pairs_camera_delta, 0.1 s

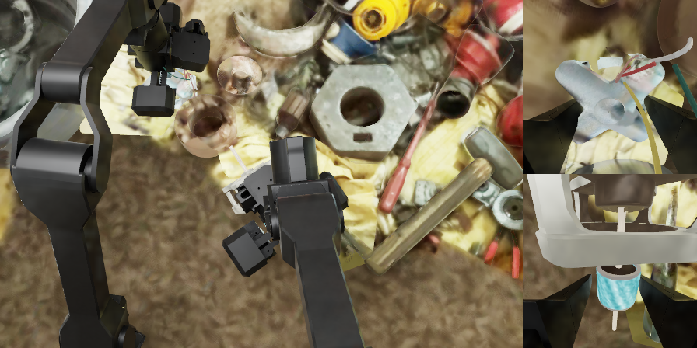R 27 79 751, -12 12 99, 82 -55 17, 54. L -163 -163 816, 1 25 97, -3 97 -25, 71. Camera 771, -1 -28 -96

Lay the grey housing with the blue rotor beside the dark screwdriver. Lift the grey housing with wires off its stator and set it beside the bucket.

R: position x=+2 y=-1 z=-16 rotation rx=-0.1 ry=+0.1 rz=-0.1 grip=+1 | L: position x=+0 y=-3 z=-15 rotation rx=-0.2 ry=+0.0 rz=+0.0 grip=+1
